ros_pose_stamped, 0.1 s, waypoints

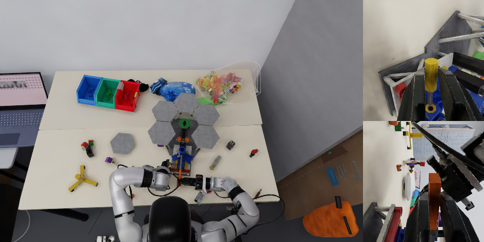R 225 -35 98, 9 100 0, -1 0 100, 10. L 306 36 82, 68 -5 -73, 72 -9 68, 12. Camera -16 -21 1102, 47 -2 -88, -1 -100 1
right_pose: {position: {x: 0.2247, y: -0.0347, z: 0.0977}, orientation: {x: 0.028, y: 0.707, z: 0.706, w: 0.035}}
right_gripper: {position: 0.0099}
left_pose: {position: {x: 0.3061, y: 0.0356, z: 0.0824}, orientation: {x: 0.693, y: 0.620, z: 0.255, w: 0.264}}
left_gripper: {position: 0.0123}

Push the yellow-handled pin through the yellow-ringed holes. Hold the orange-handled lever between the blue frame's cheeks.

right_pose: {position: {x: 0.2239, y: -0.0344, z: 0.0869}, orientation: {x: 0.029, y: 0.707, z: 0.706, w: 0.032}}
right_gripper: {position: 0.0000}
left_pose: {position: {x: 0.3067, y: 0.0354, z: 0.0829}, orientation: {x: 0.693, y: 0.621, z: 0.256, w: 0.264}}
left_gripper: {position: 0.0000}
